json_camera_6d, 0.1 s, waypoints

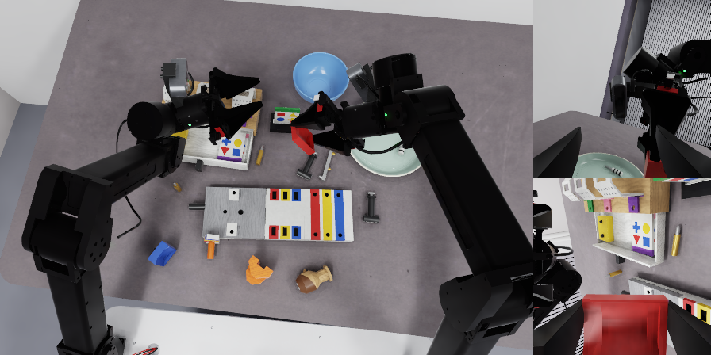R 71 -85 646, -80 7 59, 57 39 73, 60. L -21 -147 611, 95 -23 -21, 9 85 -52, 56. Camera 763, 0 -31 -95
{"right": {"position": [0.071, -0.085, 0.646], "rotation": [0.175, -0.920, 0.351, 0.568, 0.386, 0.727], "gripper": 0.060}, "left": {"position": [-0.021, -0.147, 0.611], "rotation": [-0.296, -0.478, -0.827, 0.094, 0.847, -0.523], "gripper": 0.056}}

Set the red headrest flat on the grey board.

{"right": {"position": [0.056, -0.071, 0.656], "rotation": [0.179, -0.931, 0.317, 0.651, 0.354, 0.671], "gripper": 0.019}, "left": {"position": [-0.049, -0.164, 0.603], "rotation": [-0.285, -0.495, -0.821, 0.093, 0.838, -0.537], "gripper": 0.056}}
